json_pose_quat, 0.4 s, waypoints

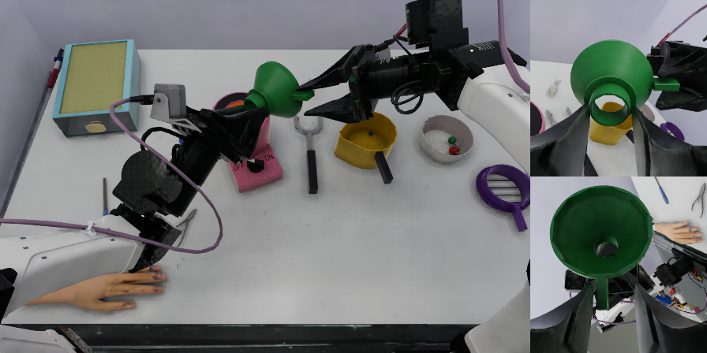R 366 -58 280, 23 87 -44, -47 -30 -83, 35. L 355 35 263, 82 -51 26, -56 -65 52, 36. Camera -35 16 727, 51 -1 -86, -1 -100 1
{"right": {"position": [0.366, -0.058, 0.280], "rotation": [0.527, -0.805, 0.271, 0.032], "gripper": 0.035}, "left": {"position": [0.355, 0.035, 0.263], "rotation": [0.421, 0.608, 0.004, 0.674], "gripper": 0.036}}

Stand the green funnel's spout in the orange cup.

{"right": {"position": [0.365, -0.053, 0.291], "rotation": [0.532, -0.803, 0.267, -0.003], "gripper": 0.036}, "left": {"position": [0.355, 0.034, 0.264], "rotation": [0.421, 0.609, 0.000, 0.673], "gripper": 0.000}}
